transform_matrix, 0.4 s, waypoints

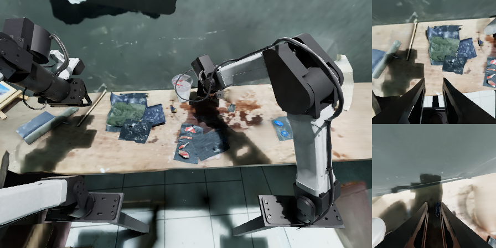R 469 -84 20, 64 -7 -77, -12 -99 -1, 26. L 251 319 191, 40 -1 -91, -1 -100 1, 34. Camera -90 -9 559, 58 4 -81, 2 -100 -3
right matrix: 0.761 -0.120 0.637 0.469 -0.096 -0.993 -0.071 -0.084 0.641 -0.007 -0.767 0.020; gripper: 0.026
left matrix: 0.915 -0.006 0.404 0.251 -0.002 -1.000 -0.010 0.319 0.404 0.009 -0.915 0.191; gripper: 0.034

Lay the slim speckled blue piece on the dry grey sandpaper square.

right matrix: 0.772 -0.126 0.623 0.465 -0.093 -0.992 -0.084 -0.088 0.629 0.007 -0.778 0.014; gripper: 0.025
left matrix: 0.915 -0.007 0.403 0.251 -0.003 -1.000 -0.011 0.319 0.403 0.008 -0.915 0.191; gripper: 0.035
